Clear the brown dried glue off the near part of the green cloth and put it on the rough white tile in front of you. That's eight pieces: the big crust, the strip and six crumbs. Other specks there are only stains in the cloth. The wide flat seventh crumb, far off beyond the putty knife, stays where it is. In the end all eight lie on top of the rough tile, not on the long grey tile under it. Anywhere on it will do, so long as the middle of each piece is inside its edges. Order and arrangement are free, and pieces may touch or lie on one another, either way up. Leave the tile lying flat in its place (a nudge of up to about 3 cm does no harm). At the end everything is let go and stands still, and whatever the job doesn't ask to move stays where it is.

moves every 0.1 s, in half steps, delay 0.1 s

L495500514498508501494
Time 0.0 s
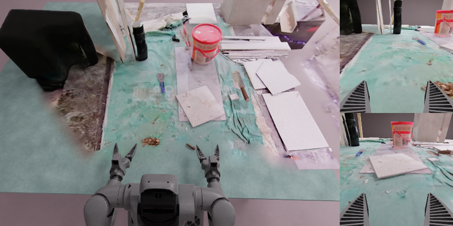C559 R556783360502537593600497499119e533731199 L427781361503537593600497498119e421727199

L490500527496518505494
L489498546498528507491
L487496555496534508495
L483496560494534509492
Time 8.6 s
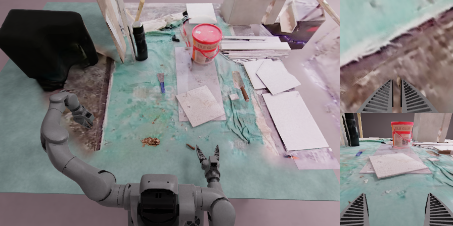C559 R556783360502537593600497499119e533731199 L355796400500600499460499408016e380677331

L504502502502498499495
L501502504502498499495e513494510
Le515492514
L500500500
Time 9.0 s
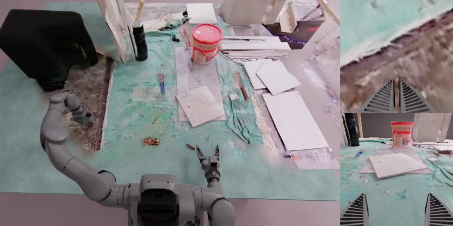C559 R556783360502537593600497499119e533731199 L355796400501600500461500408009e381677331

L500500500500500500500
L499492496
L499492496
L502496499
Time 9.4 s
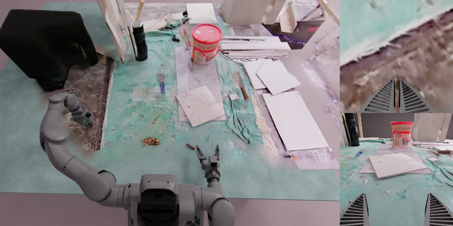C559 R556783360502537593600497499119e533731199 L355796399501600499461500408009e381676331

hold
L502498503500500500495
L504496509502502499495
L510472507
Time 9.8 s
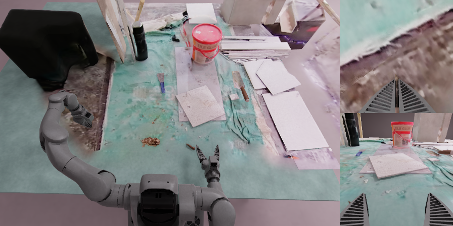C559 R556783360502537593600497499119e533731199 L355795400501600500461500408000e381675331

L512448503
L510460503
L504486502
hold
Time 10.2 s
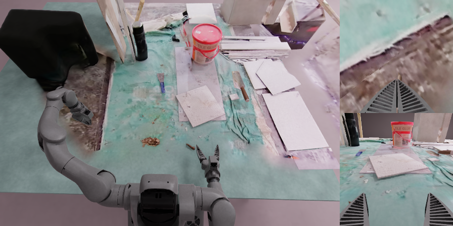C559 R556783360502537593600497499119e533731199 L357788401501600500460501408000e381673330

hold
hold
L495502496500498500530
L490502497500496500530
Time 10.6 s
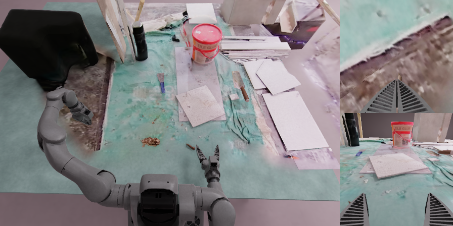C559 R556783360502537593600497499119e533731199 L357788401501600500460501408011e381673329

L490500500500496500518
L492502499500494503500
L494502499500492503500e510490507
L493500500500492500500e512490509
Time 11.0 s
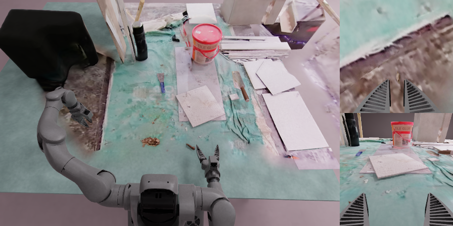C559 R556783360502537593600497499119e533731199 L355789400500600499464500407028e381673329

L500490513
L499496506
hold
hold
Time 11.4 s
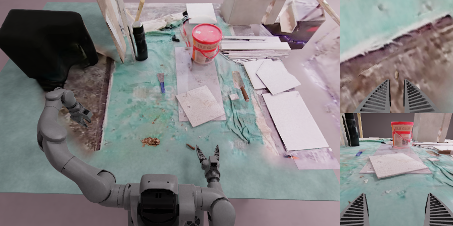C559 R556783360502537593600497499119e533731199 L354789400500600500466500406028e382672330

hold
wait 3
L504510499500498500495
L508520497500496500495
L505526496501496502495
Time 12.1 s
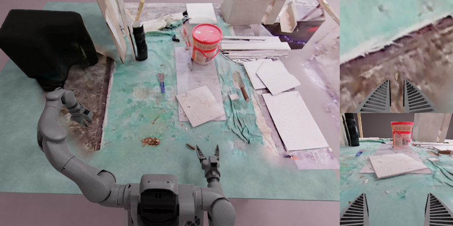C559 R556783360502537593600497499119e533731199 L355791400501600500467501406024e382672330

L502526496
L498520497498498501495
L496516498498498501495
L499514498
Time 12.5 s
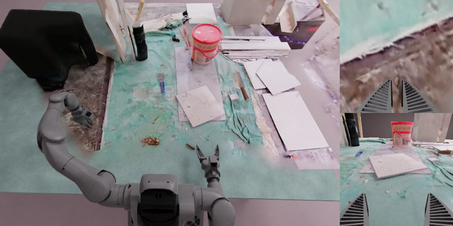C559 R556783360502537593600497499119e533731199 L356794399501600500468501405019e381673330

L500510500
L497508500
L497506500
L498504501
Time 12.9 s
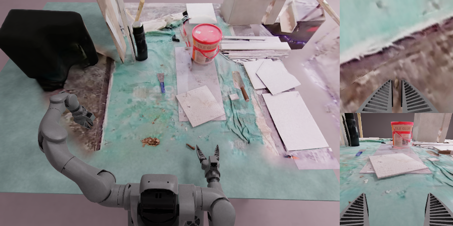C559 R556783360502537593600497499119e533731199 L356796399501600500468500405018e381674330

L498504501
L497504500501500502495
L497502500501500502495
L494500499500500503495
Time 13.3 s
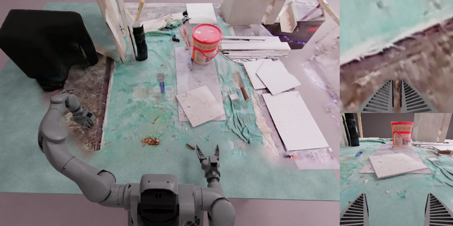C559 R556783360502537593600497499119e533731199 L356797399501600501468501405014e381674330

L493502500
L493502500498500501495
L494502499
L500496497500500500495
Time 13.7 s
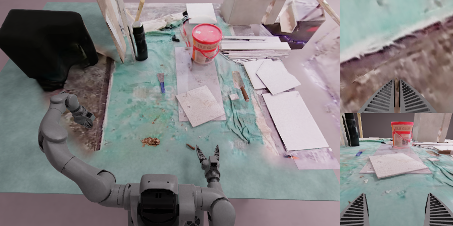C559 R556783360502537593600497499119e533731199 L355797400500600501468501405009e381674330

L503490498500500500495
L504464502500500500495
L504442502500500500508
L504458505
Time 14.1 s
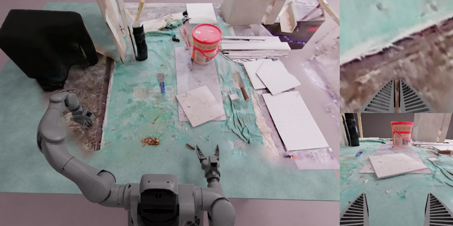C559 R556783360502537593600497499119e533731199 L356792399500600500468500405009e381672329

L502484506
hold
hold
hold
L515498504
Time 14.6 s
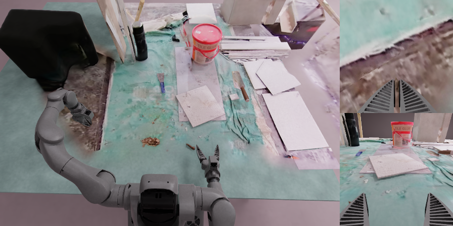C559 R556783360502537593600497499119e533731199 L356789400500600501468501405009e381670328

L528496507502500499500
L551492512503500498500
L565488516506500498500
L564488519506500498500
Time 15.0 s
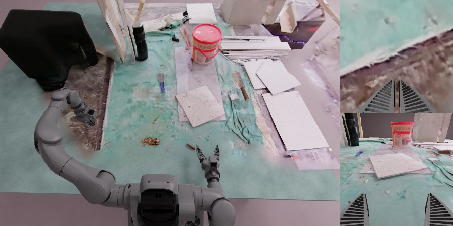C559 R556783360502537593600497499119e533731199 L364788401501600501468502405009e381667327

L563488520
L567490519506502498500
L568490521506502498500
L567490519506500498500
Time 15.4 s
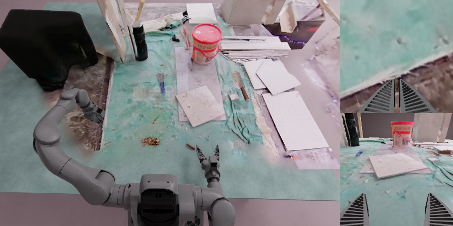C559 R556783360502537593600497499119e533731199 L377787403502600504467505406009e381664325

L573492520505500496500
L569492518
L566494518506500498500
L570496517506500498500e508492504
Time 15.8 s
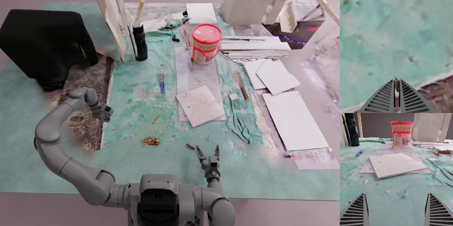C559 R556783360502537593600497499119e533731199 L392786407504600507468508406009e384660326

L568492517
L566498515503502498500
L572500516505502496500
L568498514
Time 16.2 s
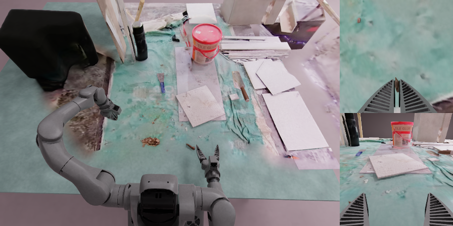C559 R556783360502537593600497499119e533731199 L404784410506599510467511406009e386659327

L566500515504500499500
L570500517
L567500512503500498500
L565502513503502498500
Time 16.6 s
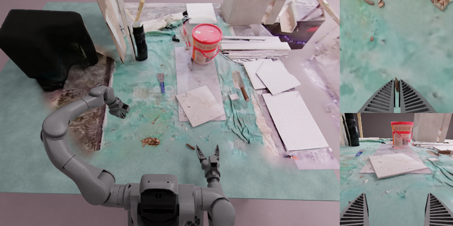C559 R556783360502537593600497499119e533731199 L418784413507599513468514407009e390657330

L571502514503502498500
L568502514503500498500
L567502512504500499500e518506517
L571502514504500499500e519508518
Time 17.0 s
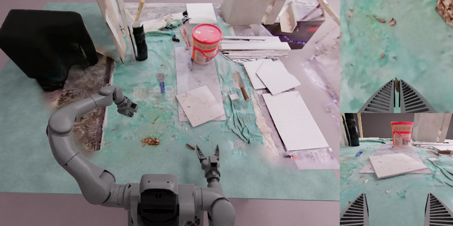C559 R556783360502537593600497499119e533731199 L431783416509598515468518407009e395656334

L561506511503500498500
L563506510503502498500
L570504513
L568504514503500498500
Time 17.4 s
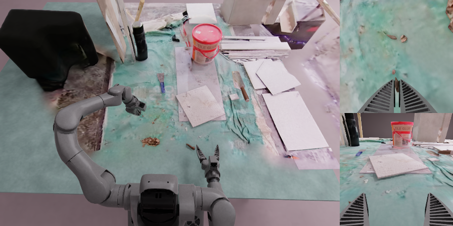C559 R556783360502537593600497499119e533731199 L445783419511598518467521408009e400657337

L566504515506500498500
L569504515
L567504512503500498500
L566504515e528518521
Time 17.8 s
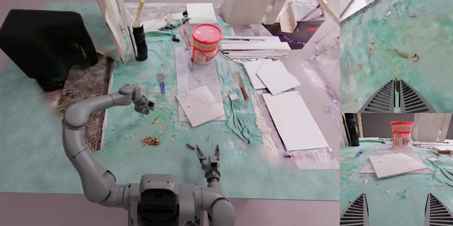C559 R556783360502537593600497499119e533731199 L459783421512597521467524408009e407658341

L569504515503500498500e530522523
L560510513
L562508516504502499500
L572504516506500498500
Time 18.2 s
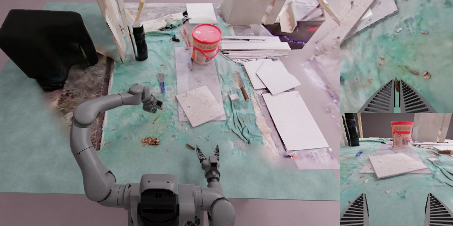C559 R556783360502537593600497499119e533731199 L472783424513596523468526409009e414661345

L567506512
L566506515503500498500
L572506516505502496500e540524517
L568506514
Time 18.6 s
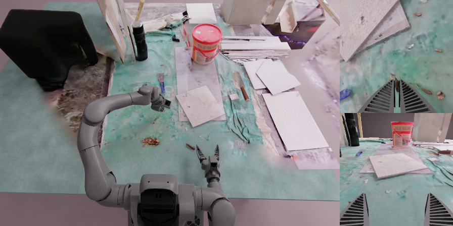C559 R556783360502537593600497499119e533731199 L486783427515595526468529410009e423663348

L564510515504500499500
L569508515
L568506514503500498500
L570508513503500498500e544530509
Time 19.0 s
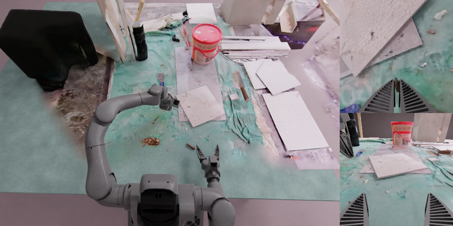C559 R556783360502537593600497499119e533731199 L499784431516594528468532411009e432667350

L572510513503500498500
L563516510504500499500
L566514511
L569512515506502498500
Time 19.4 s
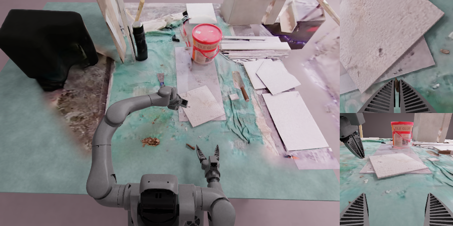C559 R556783360502537593600497499119e533731199 L512786433518594531469535412009e442672352

L564512512
L543508508
L538508504502502499500
L536508505
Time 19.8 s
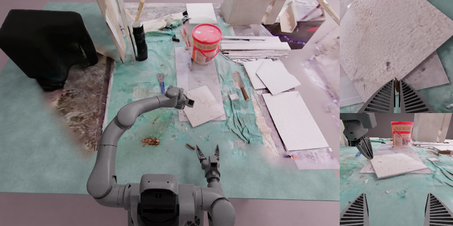C559 R556783360502537593600497499119e533731199 L522787436518593533469537412009e451677351

L532510503503502498500
L521506502e504514502
L515506504
L511510502
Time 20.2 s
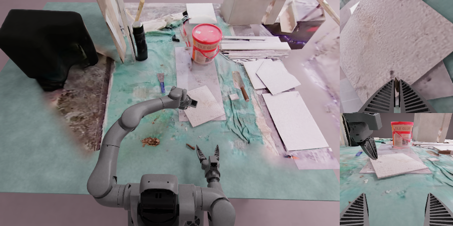C559 R556783360502537593600497499119e533731199 L527788436520592534469539413009e455679350

L512508503
L512506503
L511506502
L511508502
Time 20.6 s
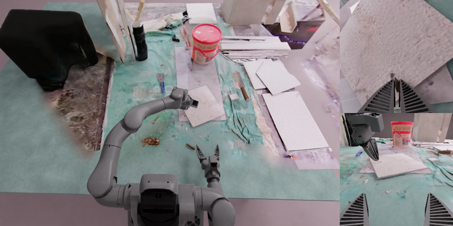C559 R556783360502537593600497499119e533731199 L529790437520592534469539413009e458681350

L510508500
L507508500502502499515e497508502
L503508500502502499515
L500506503502500499509
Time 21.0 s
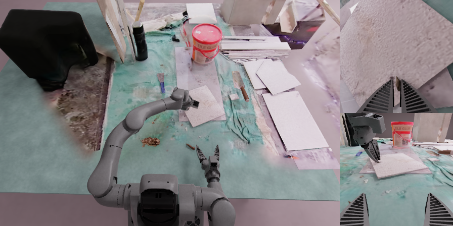C559 R556783360502537593600497499119e533731199 L530791436520592534469539413017e459683350

L498502504
hold
L502498503
L502498503
